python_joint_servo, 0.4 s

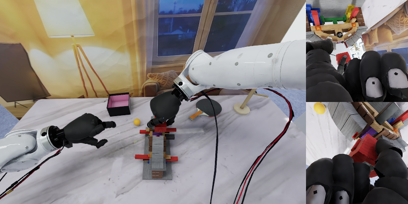R joints 12 -73 -46 -62 -59 -49 -57, 471 -29 217, -1 0 -100, -2 -100 0, 39, tips -62 -104 192, -50 -155 204, -50 -116 104, -25 -109 113, -14 -106 107. L joints 34 -22 3 -89 49 -22 51, 438 164 203, 10 -72 -68, 65 -47 59, 47, tips -30 109 212, -16 159 215, -23 116 122, -2 109 119, 11 106 112. Camera 164 -9 619, 72 1 -69, 0 -100 -2
right.servo_j([0.212, -1.274, -0.808, -1.073, -1.032, -0.853, -0.989])
right.gripper.move(0.039)
right.move_thumb(-0.062, -0.104, 0.192)
right.move_index(-0.050, -0.155, 0.204)
right.move_middle(-0.050, -0.116, 0.104)
right.move_ring(-0.025, -0.109, 0.113)
right.move_little(-0.014, -0.106, 0.107)
left.servo_j([0.587, -0.385, 0.057, -1.549, 0.856, -0.387, 0.884])
left.gripper.move(0.047)
left.move_thumb(-0.030, 0.109, 0.212)
left.move_index(-0.016, 0.159, 0.215)
left.move_middle(-0.023, 0.116, 0.122)
left.move_ring(-0.002, 0.109, 0.119)
left.move_little(0.011, 0.106, 0.112)

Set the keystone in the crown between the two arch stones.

right.servo_j([0.211, -1.341, -0.895, -1.032, -0.998, -0.806, -1.048])
right.gripper.move(0.000)
right.move_index(-0.050, -0.156, 0.204)
left.gripper.move(0.050)
left.move_thumb(-0.030, 0.110, 0.212)
left.move_little(0.011, 0.106, 0.111)
